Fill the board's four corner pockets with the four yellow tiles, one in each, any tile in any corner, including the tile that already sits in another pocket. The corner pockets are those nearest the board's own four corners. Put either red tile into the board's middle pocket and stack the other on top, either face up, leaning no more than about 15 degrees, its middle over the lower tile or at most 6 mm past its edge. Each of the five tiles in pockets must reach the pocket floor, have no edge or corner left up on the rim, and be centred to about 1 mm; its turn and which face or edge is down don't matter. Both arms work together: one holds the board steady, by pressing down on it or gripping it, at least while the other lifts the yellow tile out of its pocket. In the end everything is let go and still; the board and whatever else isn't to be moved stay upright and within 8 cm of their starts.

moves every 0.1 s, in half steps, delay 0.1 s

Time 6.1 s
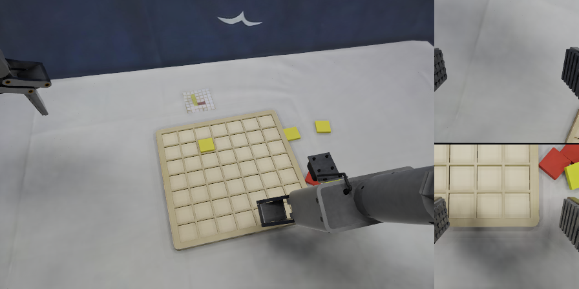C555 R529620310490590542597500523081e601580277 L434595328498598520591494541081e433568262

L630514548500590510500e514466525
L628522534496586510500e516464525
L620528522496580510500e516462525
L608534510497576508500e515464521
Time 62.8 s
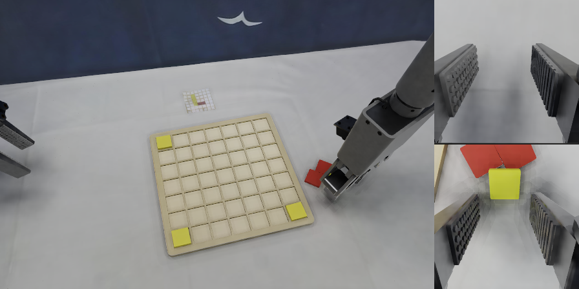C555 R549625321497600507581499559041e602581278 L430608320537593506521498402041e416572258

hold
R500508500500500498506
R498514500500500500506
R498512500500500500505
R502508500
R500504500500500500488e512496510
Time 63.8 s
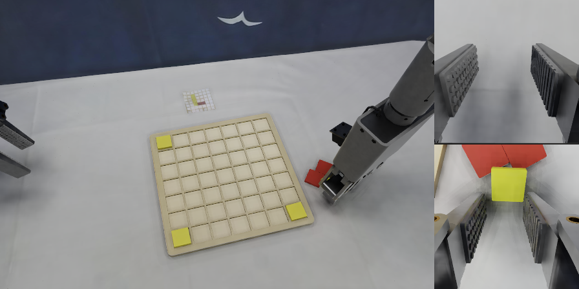C555 R548628320496600507580499559030e603581278 L430608320537593506521498402041e416572258

hold
hold
R500500500500500500482
R500500500500500500482
R500500500500500500487
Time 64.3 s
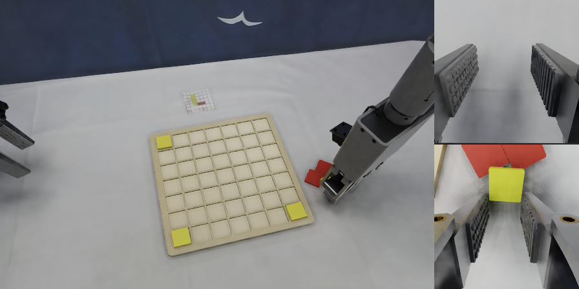C555 R548628320496600507580499559025e603581278 L430608320537593506521498402041e416572258

R500500500500500500490
R500500500500500500490
R500500500500500500490
R500488500
R500476502
R500480502
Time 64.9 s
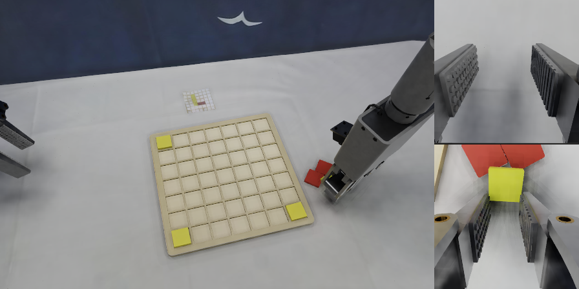C555 R548627320496600507580499559023e603580278 L430608320537593506521498402041e416572258

R500478500
R500474500
R498480502e505486521
R498492502e508490515
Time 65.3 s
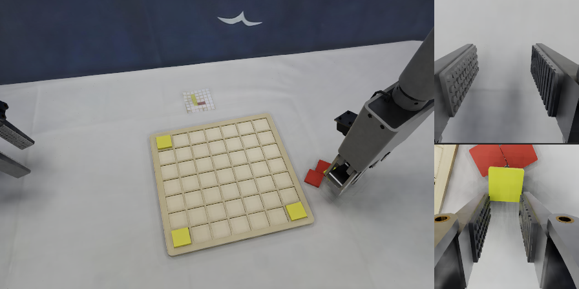C555 R548622320496600507581499559023e602579280 L430608320537593506521498402041e416572258

hold
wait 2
Re500498502
R498500502500494498490e498498502
R493500505502488498490e495496503
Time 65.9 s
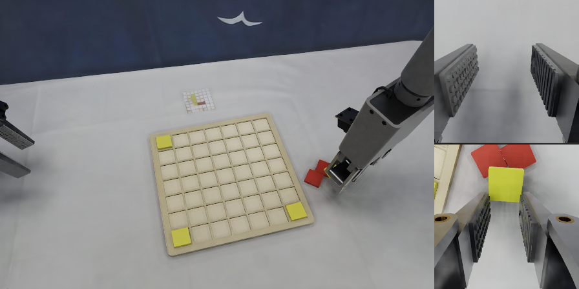C555 R548621320496600507580499560023e603577282 L430608320537593506521498402041e416572258

R489500506502484500490e497494506
R486500508502478498490e497492508
R484500509503472496490e494490509
R482500513505468497490e494490511
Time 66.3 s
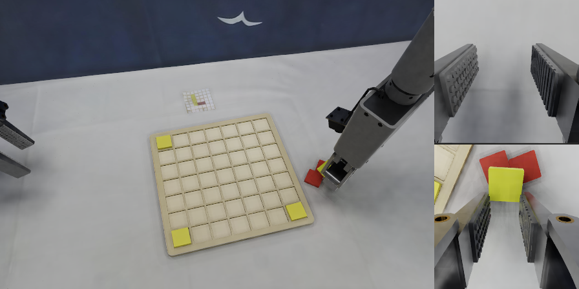C555 R545621322496600508570497571023e602576284 L430608320537593506521498402041e416572258

R481500515504464499490e496490511
R479500515505460497490e496486513
R477500516507458495490e493484515
R475500516507456495490e491484515
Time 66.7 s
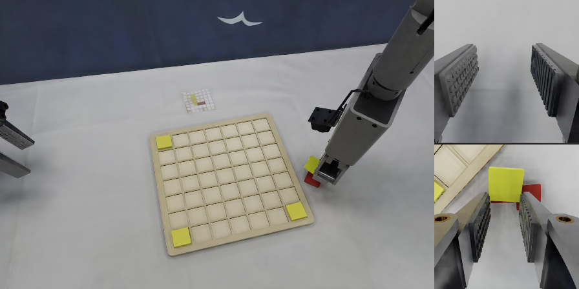C555 R540621325496599511546492588023e601573286 L430608320537593506521498402041e416572258

R475500518507452495490e491482515
R474500520507450493490e489480516
R474500522508450491490e489480516
R474500522508448491490e489478516
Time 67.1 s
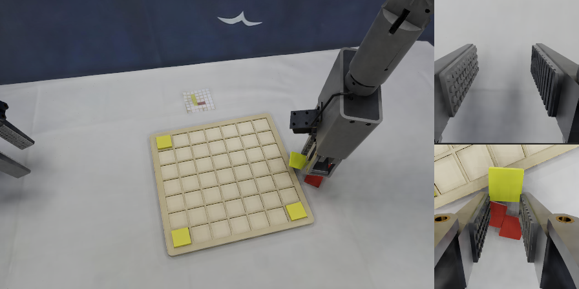C555 R534621329496599515509485599023e599570289 L430608320537593506521498402041e416572258

R476500522508446491490e491478517
R478500525508444491490e491478517
R478500525508444489490e491476517
R478500525510446488490e489476516
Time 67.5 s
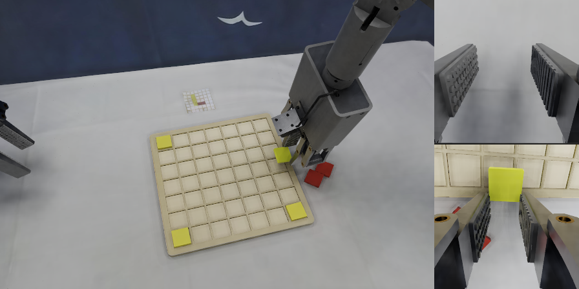C555 R529621334495598519465480592023e597565293 L430608320537593506521498402041e416572258

R479500527510446488490e489476516
R481500527508446487490e491474517
R483500530508448487490e489474514
R483498530509450485490e489476514
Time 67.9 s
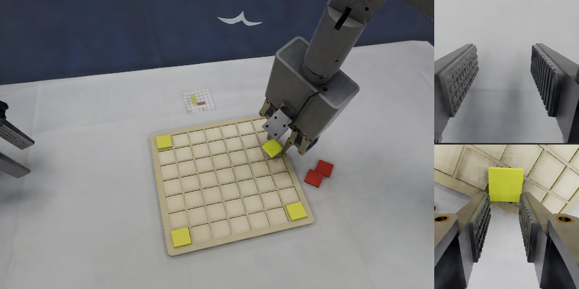C555 R524622340495597524429480567023e595560296 L430608320537593506521498402041e416572258

R485498528509450485490e490476512
R487496528508452487490e494478513
R489498529509454485490e494478513
R491498529509458485490e494478511
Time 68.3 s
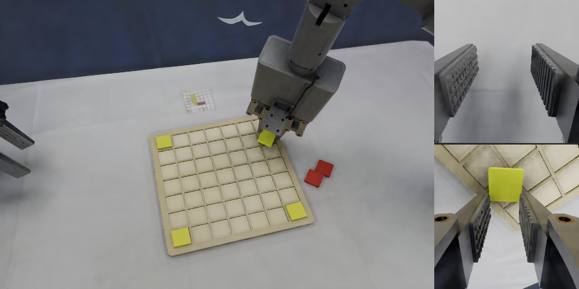C555 R521622346496596529407486533023e593555299 L430608320537593506521498402041e416572258

R491496527508460487490e494478511
R494496525508462487490e496480510
R496496526508466487490e494482509
R496496524506470487490e493482507
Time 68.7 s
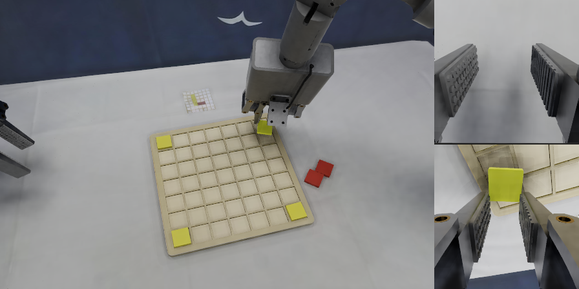C555 R519621351496594534400495502023e592551301 L430608320537593506521498402041e416572258

R496494522504472489490e493484507
R497496518504476490490e497486506
R497496516505482493490e497490504
R500496512503486494490e497492504
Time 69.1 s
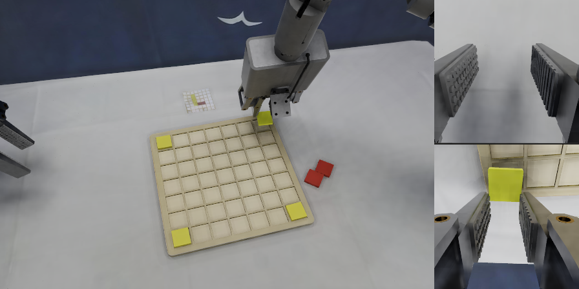C555 R518620355496593537402503482023e590547302 L430608320537593506521498402041e416572258

R501498508503490494490e499492504
R499498506503494496490e498496502
Re500500500
hold
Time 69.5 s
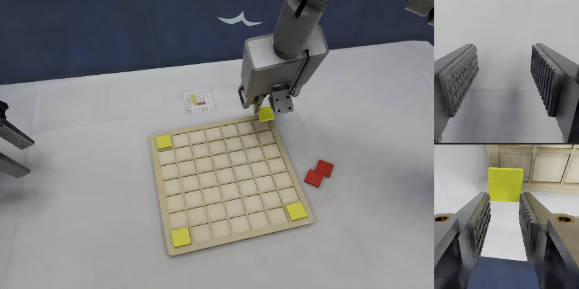C555 R519620357497592538403507475023e590546303 L430608320537593506521498402041e416572258

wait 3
R498508500e498504498
R496522497500504500490e493508493
R499524496e493508493
R499512496e497506495
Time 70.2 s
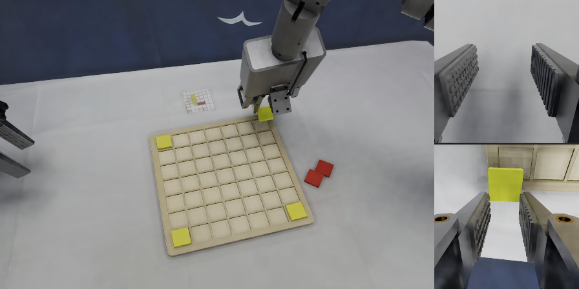C555 R518622358497592539403507477023e589546302 L430608320537593506521498402041e416572258

hold
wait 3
R500502500
R500504500
R500504500
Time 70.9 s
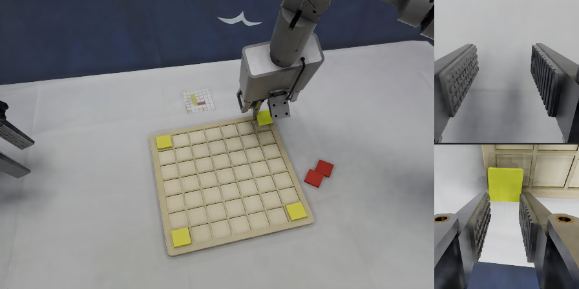C555 R518623358498592539403507477023e589547302 L430608320537593506521498402041e416572258

R500504500
R500506500
R500506500
hold
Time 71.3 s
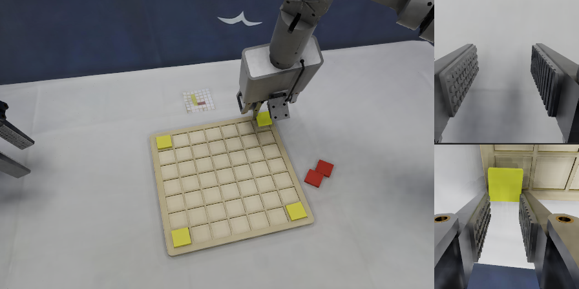C555 R518624358498592539403507477023e589548302 L430608320537593506521498402041e416572258

R498502498
R498504498
hold
R498502498
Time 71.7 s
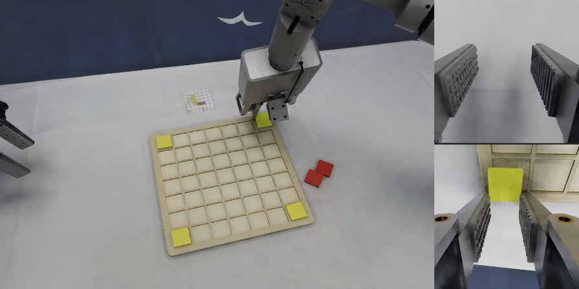C555 R518625357498592539403507477023e589548301 L430608320537593506521498402041e416572258

R496500497
R494500497
R496500497
R498502498
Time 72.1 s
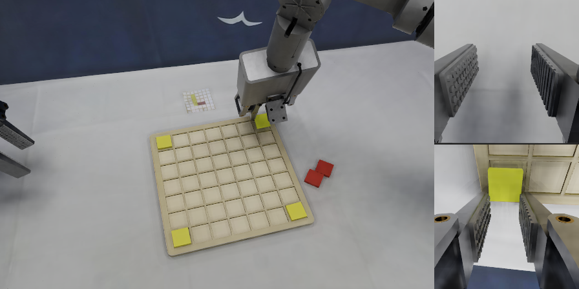C555 R517625357498592539403507477023e588548301 L430608320537593506521498402041e416572258

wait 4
R498500500
R496500497
R497500495
hold
R498502498499500504490
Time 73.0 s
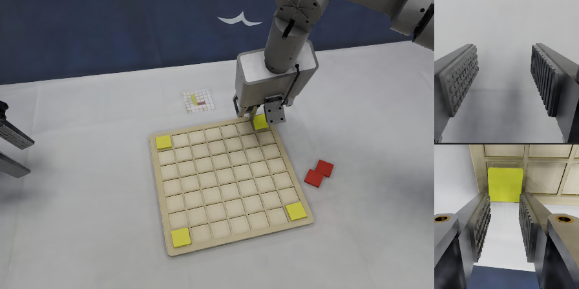C555 R517625357498592539403507477023e588548301 L430608320537593506521498402041e416572258

R500502498499500508490
R503502496
R503502496498502502490
R503500494497500504490
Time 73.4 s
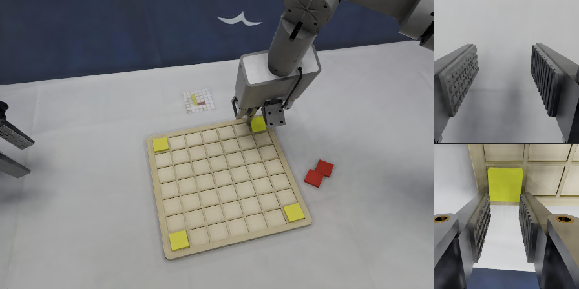C555 R516625355494592538403503477023e590550301 L430608320537593506521498402041e416572258

R503500496
hold
hold
hold
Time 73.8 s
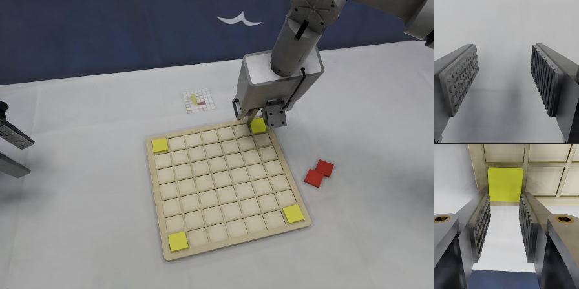C555 R516625355492592537403501476023e591550301 L430608320537593506521498402041e416572258

hold
R500500500500500500520
R500498500500500500520
R500490500500500500517
R500484500500500500506
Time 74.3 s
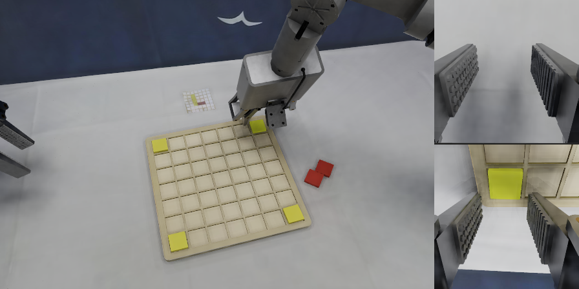C555 R516625354492593537403502476038e591550301 L430608320537593506521498402041e416572258

R500482502
R500482502
R500488502
R500496500
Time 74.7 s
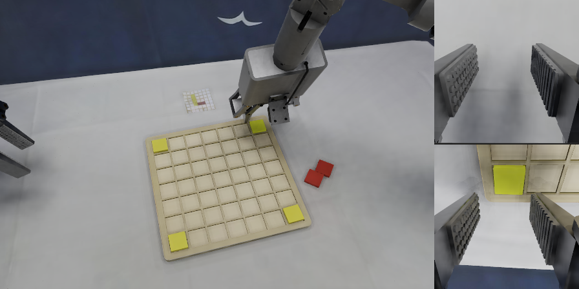C555 R516623354493593537403502476041e592549302 L430608320537593506521498402041e416572258

hold
hold
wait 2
R507500495498506502500e502506498
R522504477487520504500e506520491
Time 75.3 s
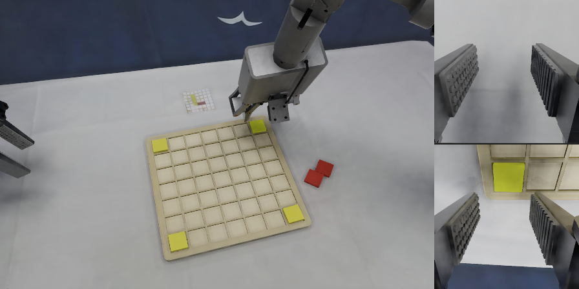C555 R516622354493593537403501477041e592550302 L430608320537593506521498402041e416572258

R542506456477534506500e511536484
R561506441468546509500e518548479
R578506436464554508500e521554473
R584504437464556506500e521552471
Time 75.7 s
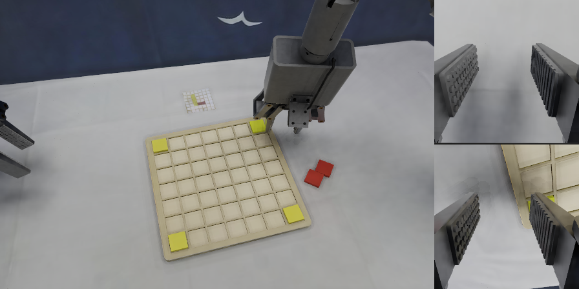C555 R528622345497598520400496508041e595557299 L430608320537593506521498402041e416572258

R579502440467552504500e519546473
R565500450473542502500e514536476
R542500469482526501500e509522485
R514502490494510501500e505508495
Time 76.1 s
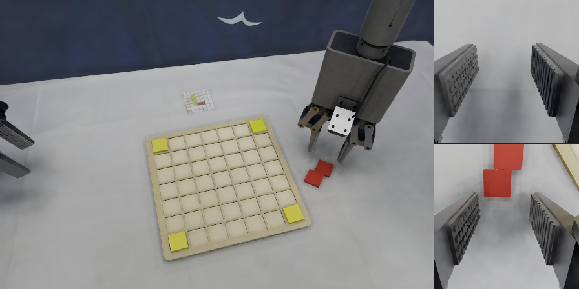C555 R544622333498600498409499542041e598565294 L430608320537593506521498402041e416572258

hold
hold
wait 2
R498508498e500502498
R496522497500498500500e501508494
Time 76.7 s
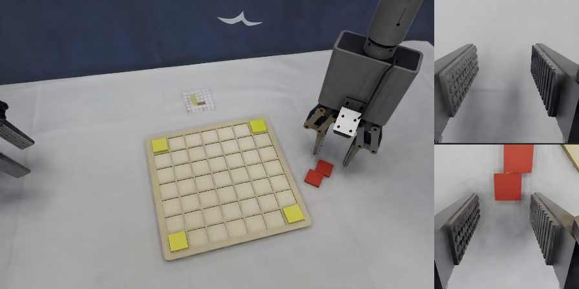C555 R545623332498600496411500545041e599566293 L430608320537593506521498402041e416572258

R496524497e499508492
R498512498e499504496
hold
hold
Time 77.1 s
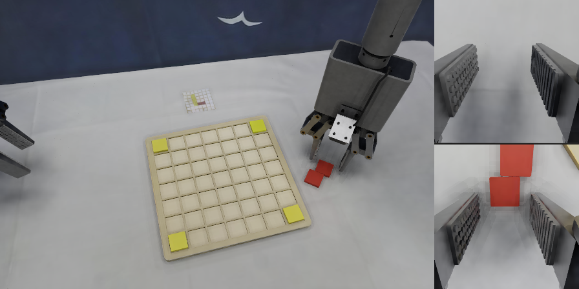C555 R544626332498600497410500544041e599567292 L430608320537593506521498402041e416572258

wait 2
R500508498500498500506
R498514498500498500506
R500512498500500500505
R500508500
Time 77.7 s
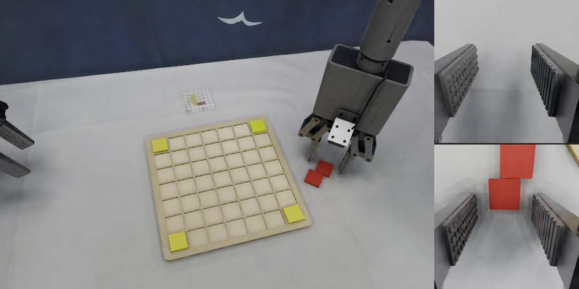C555 R544627332498600497410499544044e599568291 L430608320537593506521498402041e416572258

R500504500500500500488
R500502500500500500488
R500500500500500500490
hold
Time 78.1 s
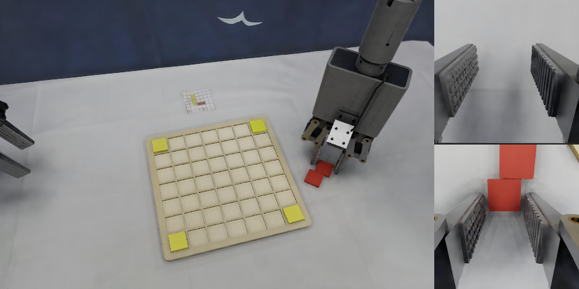C555 R544628332498600497410499544031e599568291 L430608320537593506521498402041e416572258

hold
hold
hold
R500500500500500500482
R500500500500500500482
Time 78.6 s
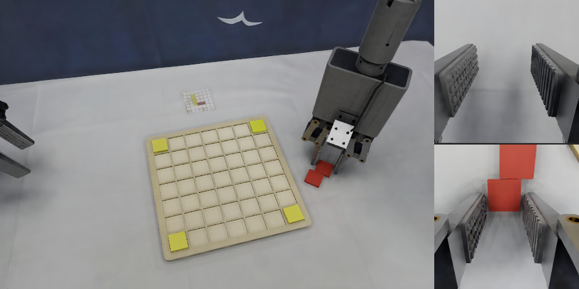C555 R544628332498600497410499544028e599568291 L430608320537593506521498402041e416572258

R500500500500500500488
R500500500500500500490
R500500500500500500490
R500500500500500500490
R500488500
R500476500
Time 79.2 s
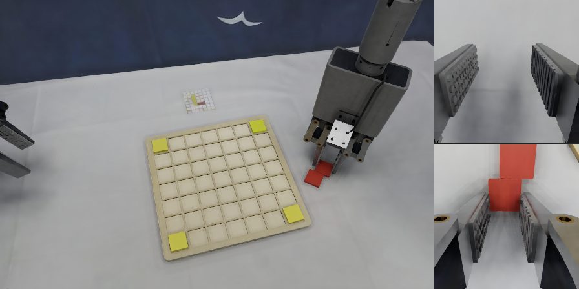C555 R544628332498600496410500544023e599568291 L430608320537593506521498402041e416572258

R502480500
R500480502
R500474502
R500478502
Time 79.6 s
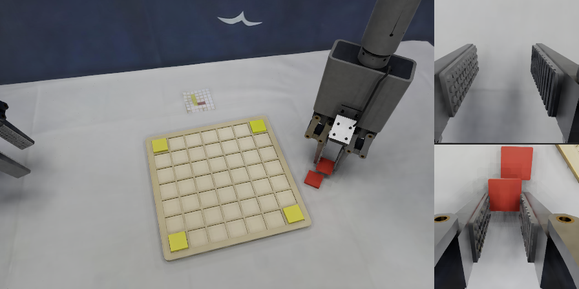C555 R544624331498600496410500543023e598567292 L430608320537593506521498402041e416572258

R500492502
hold
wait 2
R486498500502494500490e496496501
R447498499508480503490e481484505
